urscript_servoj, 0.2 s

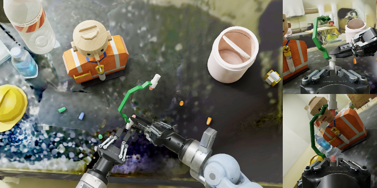R joints -73 62 7 101 62 -11 -14, 443 -18 113, 70 69 -20, 37 -58 -72, 18. L joints 67 -54 11 -100 -14 -9 -4, 428 6 88, 76 -62 -20, -65 -75 -14, 15. Camera 160 19 1231, 30 -6 -95, -19 -98 0
servoj([-1.2675, 1.0854, 0.1153, 1.7644, 1.0738, -0.1918, -0.2373]) # right
rq_move(211) # right
servoj([1.1670, -0.9475, 0.1941, -1.7444, -0.2413, -0.1492, -0.0649]) # left
rq_move(219) # left

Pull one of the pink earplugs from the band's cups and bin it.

servoj([-1.2689, 1.0867, 0.1144, 1.7657, 1.0721, -0.1909, -0.2358]) # right
rq_move(250) # right
rq_move(255) # left
